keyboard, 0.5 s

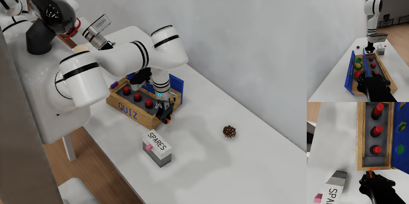R 50 984 916, 11 99 5, 63 -11 77, 15. L -110 894 1113, 70 56 -44, -63 19 -75, 33. Camera 1032, 0 70 72, 100 0 0

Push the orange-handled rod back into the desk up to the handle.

R> a4 w3 x2 L> x1
